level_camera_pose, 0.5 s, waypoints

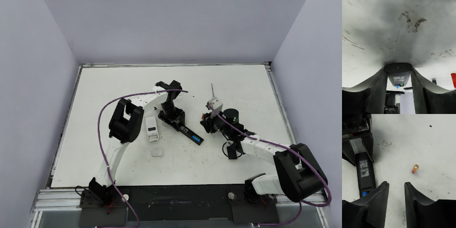R 146 863 495, -55 43 72, 80 2 60, 24. L 28 937 507, 21 97 -14, 65 -3 76, 40. Camera 950, -1 85 52, 100 2 0
R536716374445543572580502560024 L507734377521597486565497576040

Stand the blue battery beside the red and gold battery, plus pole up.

R530716356431541560565500576017 L505737377518598486561500579025
